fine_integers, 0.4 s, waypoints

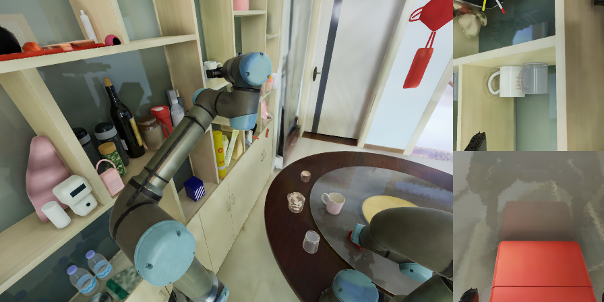R 291 -474 76, 44 30 -85, -56 83 0, 88. L 431 159 828, 87 46 -17, -47 89 0, 87. Camera -338 -2 977, 82 19 -55, 17 -98 -9
29146,-47383,7558,-7623,24824,2188,8760,43100,15881,82835,-4178,17085,3577,8699

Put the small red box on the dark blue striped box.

30127,-46687,5581,-7652,24840,2197,8760,43100,15887,82842,-4179,17086,3581,8698
